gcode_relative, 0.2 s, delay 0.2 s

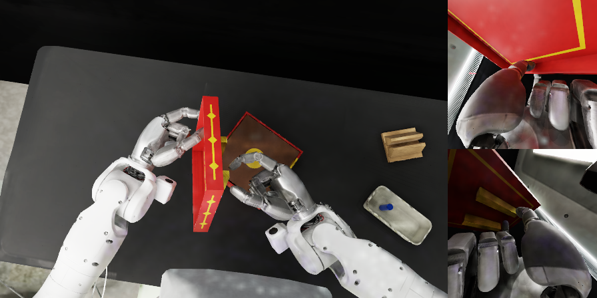R 340 41 325, -12 95 30, -91 -23 35, 32, tips -50 -74 196, -47 -115 197, -26 -77 96, -8 -80 90, 10 -87 79. L 441 119 271, 33 -93 17, 86 22 -45, 2, tips -40 90 187, -41 99 187, -25 79 99, -6 81 93, 14 87 84. Camera 257 46 1030, 19 3 -98, 18 -98 0

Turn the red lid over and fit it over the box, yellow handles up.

T1 G91 G1 X0.3 Y3.9 Z1.2 A0.0 B0.0 C0.0 S31.1
T2 G91 G1 X0.0 Y0.0 Z0.0 A0.0 B0.0 C0.0 S0.0
